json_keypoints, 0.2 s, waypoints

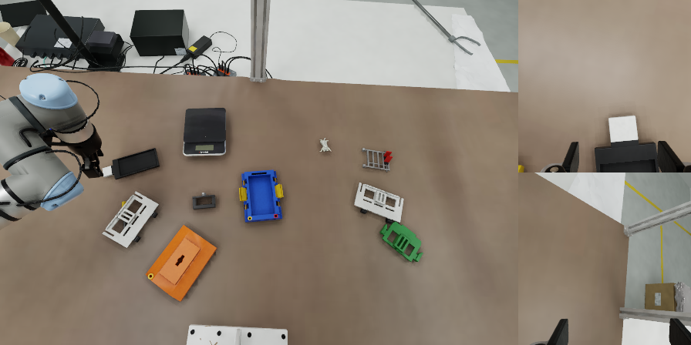R 687 -882 286, 41 -59 -70, 9 -73 67, 88. L 539 466 73, -10 25 -96, 96 29 -2, 71. Camera 255 -28 725, 40 -1 -92, 4 -100 3
{"right": {"points": [637.0, -811.9, 369.8, 681.7, -842.8, 250.1, 691.6, -921.8, 322.4]}, "left": {"points": [551.0, 435.9, 188.3, 582.9, 479.2, 71.8, 495.9, 452.4, 73.6]}}

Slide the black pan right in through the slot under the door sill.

{"left": {"points": [563.3, 443.4, 191.6, 592.1, 490.3, 75.7, 508.9, 453.7, 75.8]}}
